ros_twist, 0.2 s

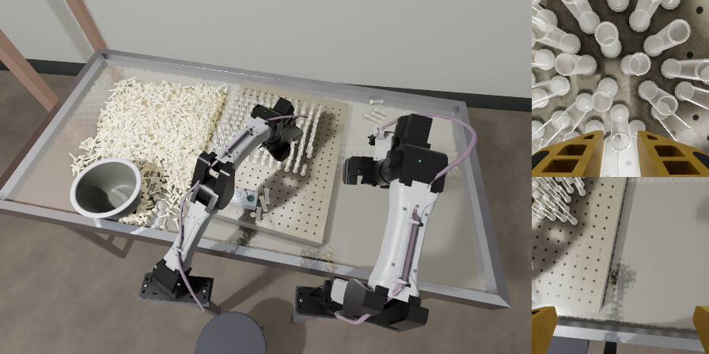R 272 -272 351, 45 0 -89, 1 -100 1, 94. L 474 -46 118, 18 -23 -96, -74 -67 2, 21. Camera -103 -25 958, 49 2 -87, 8 -100 2

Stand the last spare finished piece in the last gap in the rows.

right_twist: {linear: {x: 0.000, y: 0.000, z: 0.000}, angular: {x: 0.00, y: 0.00, z: 0.00}}
right_gripper: {position: 0.094}
left_twist: {linear: {x: -0.016, y: 0.025, z: 0.066}, angular: {x: -0.08, y: -0.13, z: 0.03}}
left_gripper: {position: 0.022}
